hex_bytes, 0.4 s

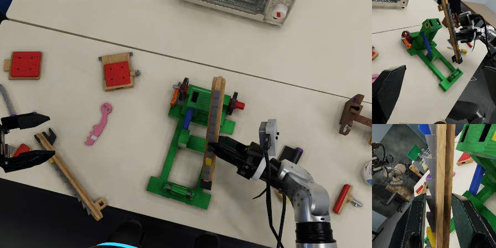R 58 686 146, -89 1 46, 32 75 59, 24. L -240 591 138, 93 25 27, 36 -46 -81, 81. Camera 808, 0 97 26, 100 0 0

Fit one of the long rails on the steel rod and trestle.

7647EC84A89E8E3941FFF800800800800800800000
